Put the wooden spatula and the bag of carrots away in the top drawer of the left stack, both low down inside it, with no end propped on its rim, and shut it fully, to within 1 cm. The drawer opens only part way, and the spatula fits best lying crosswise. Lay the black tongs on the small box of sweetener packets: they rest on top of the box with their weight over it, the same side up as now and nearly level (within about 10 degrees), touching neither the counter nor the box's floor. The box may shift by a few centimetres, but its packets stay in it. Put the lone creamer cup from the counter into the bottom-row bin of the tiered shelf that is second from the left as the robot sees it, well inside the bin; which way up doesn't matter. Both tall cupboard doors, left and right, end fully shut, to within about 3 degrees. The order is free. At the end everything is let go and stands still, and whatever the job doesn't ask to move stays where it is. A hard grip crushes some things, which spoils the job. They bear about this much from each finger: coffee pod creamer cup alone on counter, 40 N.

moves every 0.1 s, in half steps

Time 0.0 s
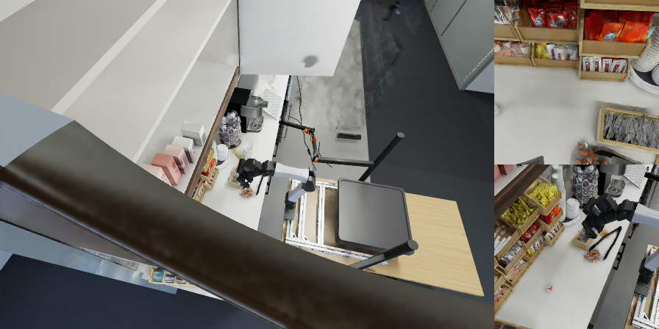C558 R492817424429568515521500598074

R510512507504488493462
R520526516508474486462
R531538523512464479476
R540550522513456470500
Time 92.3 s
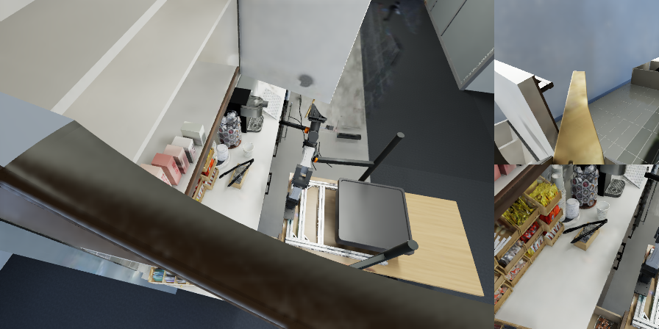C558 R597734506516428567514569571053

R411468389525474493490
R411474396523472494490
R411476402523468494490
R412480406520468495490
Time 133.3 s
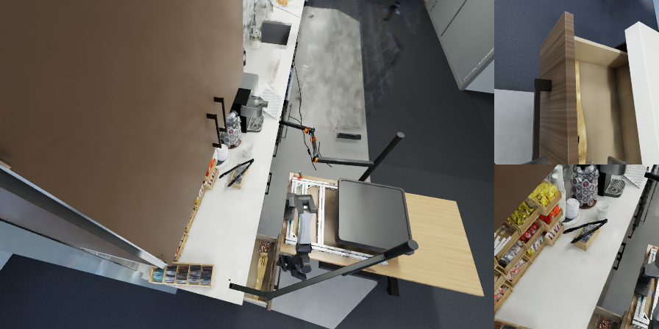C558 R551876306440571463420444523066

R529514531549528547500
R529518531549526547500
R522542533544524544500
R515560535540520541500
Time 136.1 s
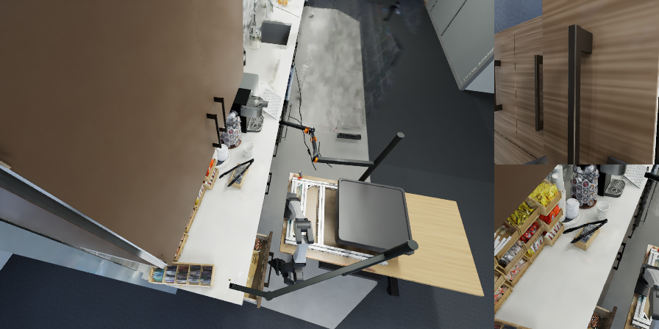C558 R537905316418557493442419513066

R398488515
R398488515
R402486514
R412486510
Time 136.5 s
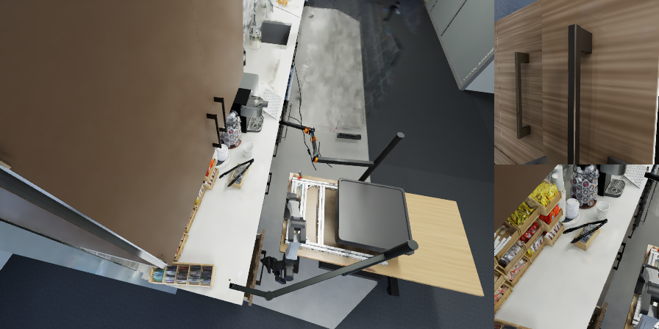C558 R524905319418557494443419513066

R432488506
R443488504
R449488502
R454488501
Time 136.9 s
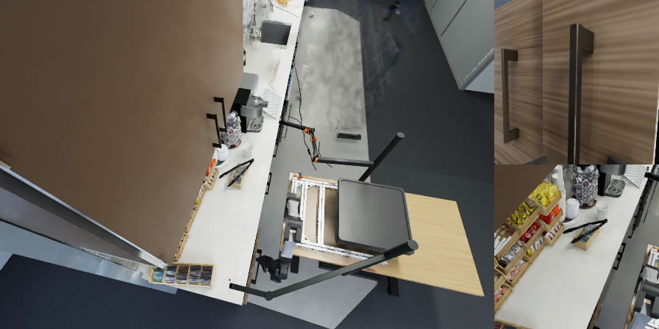C558 R518905320418556494443418511066

R459486499
R461486497
R461486497
R461486497
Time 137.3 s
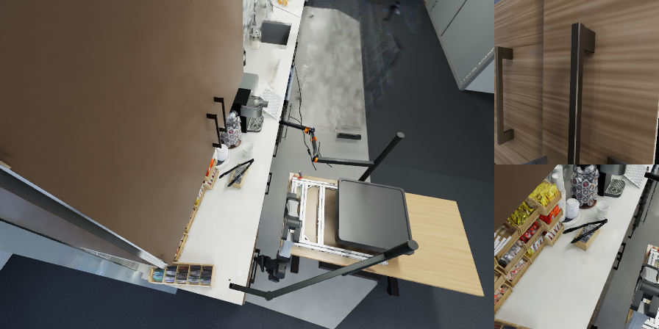C558 R515905321418557494443418510066

R464488496
R463488498
R461488497
R466486496
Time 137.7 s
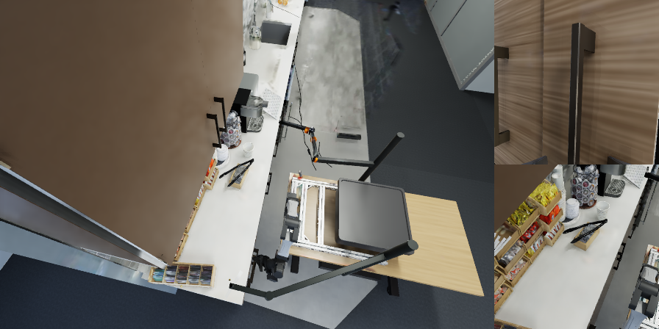C558 R513905322418557494443418510066

R470486496
R477488493
R479488494
R479488494
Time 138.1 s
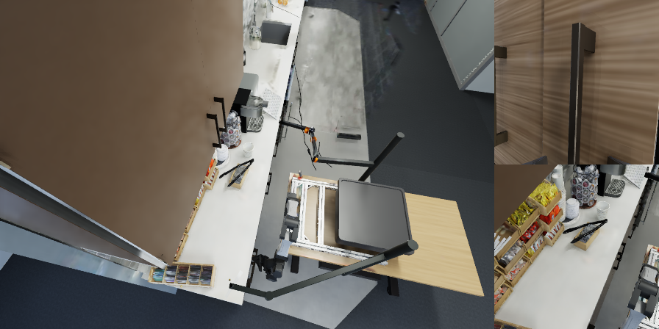C558 R512905322418557495443418510066

R481488493
R484488491
R490488491
R496488491
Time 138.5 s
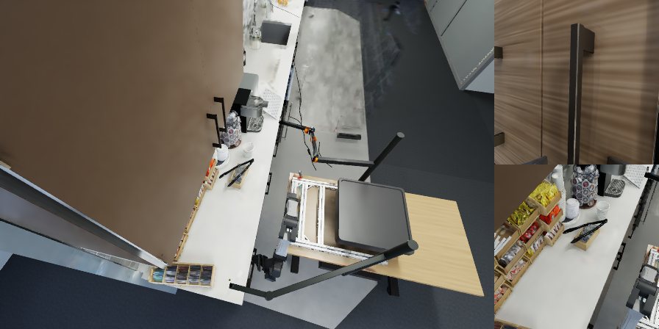C558 R510905322418557495443419510066

R496490491
R532468490
R567448490
R600430493
R626430503
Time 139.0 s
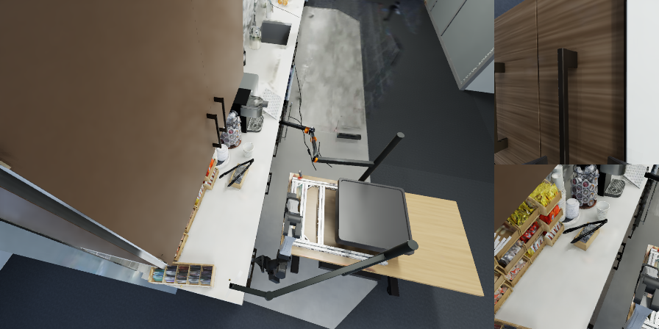C558 R517895316417555488444418516066

R599468526511504499500
R555500547517508499500
R520516554519510499500
R507514550518510501500
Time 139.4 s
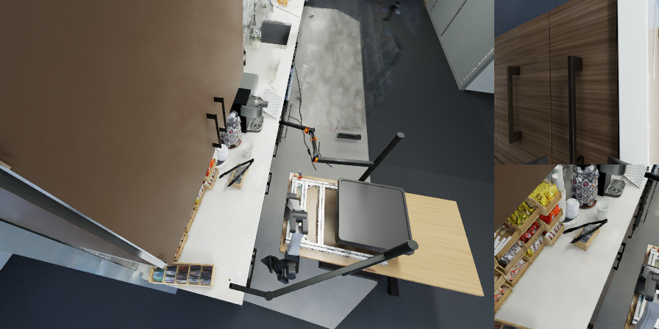C558 R526892316418555488443419516066

R509514542516508501500
R510512536515506500500
R510512530515504500500
R508510523512502501500
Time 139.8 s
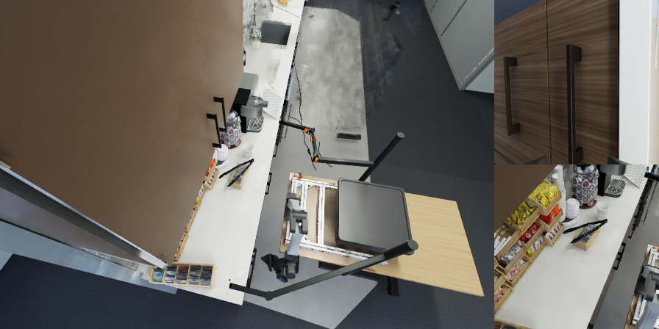C558 R526892319417556492444418515066

R504510516508500500500
R504510507506498500500
R505510504
R505510504
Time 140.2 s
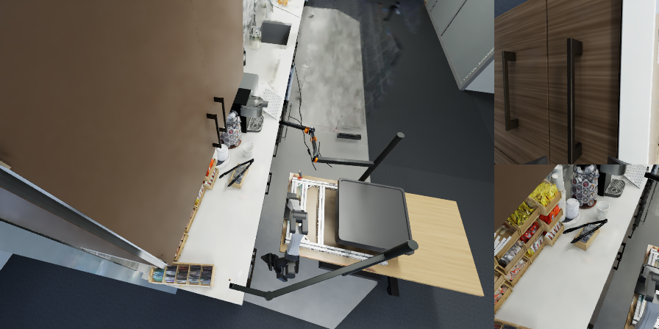C558 R527892321417555494444418513066

R504508501
hold
hold
hold
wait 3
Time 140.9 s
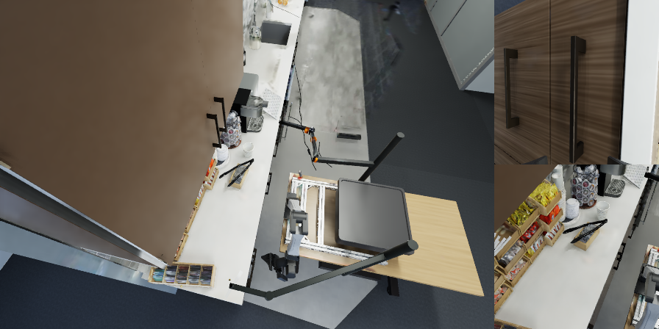C558 R527893321417556494444418512066

hold
hold
hold
hold
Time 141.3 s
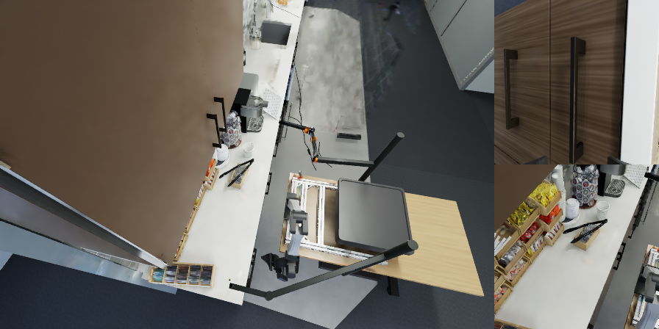C558 R527893321417556494444418512066

hold
hold
hold
hold
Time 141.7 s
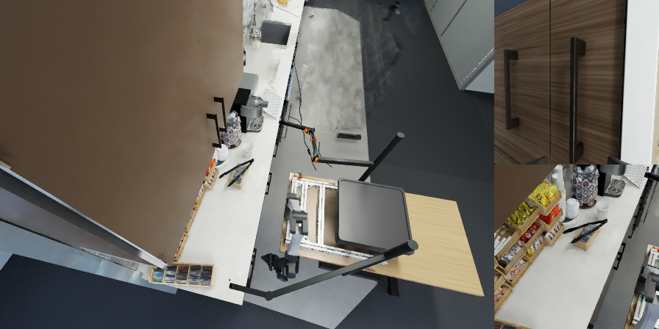C558 R527893321417555494444418512066

done
